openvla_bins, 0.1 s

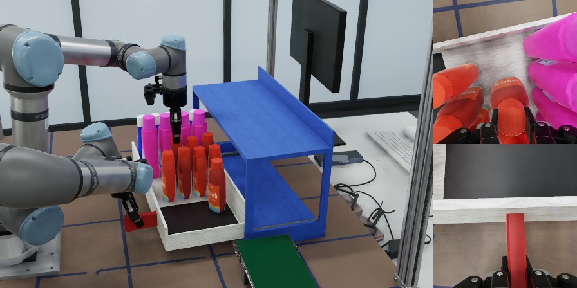R -224 224 1707, 30 82 48, 27 41 -87, 18. L -126 -20 1863, 0 90 43, -8 -43 90, 32. Camera 1005, 0 -90 -43

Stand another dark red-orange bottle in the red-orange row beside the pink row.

128 128 128 128 128 128 0 128 128 128 128 128 128 135
